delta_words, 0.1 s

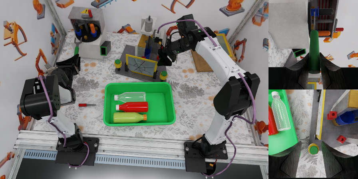R 128 634 504, -72 67 16, 22 0 98, 44. L -298 687 560, -6 1 100, 0 -100 1, 20. Camera 850, 1 88 47, 100 -1 0

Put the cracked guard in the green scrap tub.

R right 18 down 21 away 19 tipnear 1 cw 4 tipright 2 close 1 L close 16
